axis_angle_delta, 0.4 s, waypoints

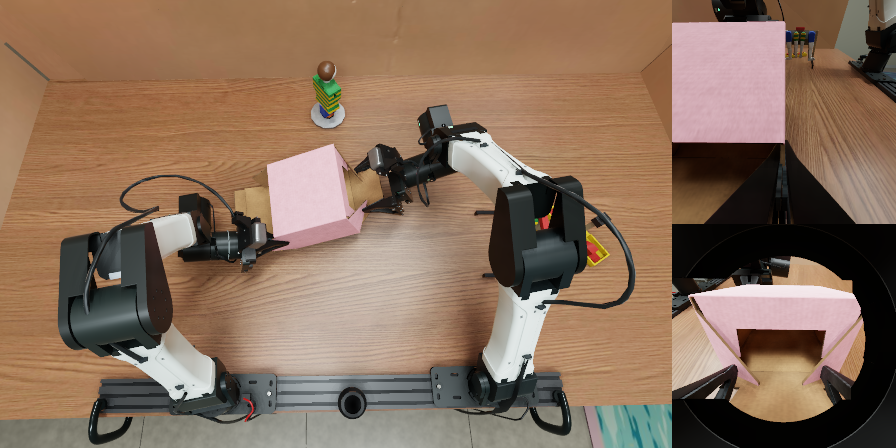R 388 -35 93, -11 89 -44, 99 12 -1, 94. L 287 135 59, 12 -95 -29, -99 -12 0, 3. Camera 55 32 784, 35 -1 -94, -3 -100 0

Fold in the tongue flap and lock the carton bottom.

right position: 0.1 0.2 -0.3; rotation: -0.62 0.75 -0.22 0.8; gripper: 8.1
left position: 0.0 0.0 0.0; rotation: -0.16 0.32 0.93 0.5; gripper: 0.0
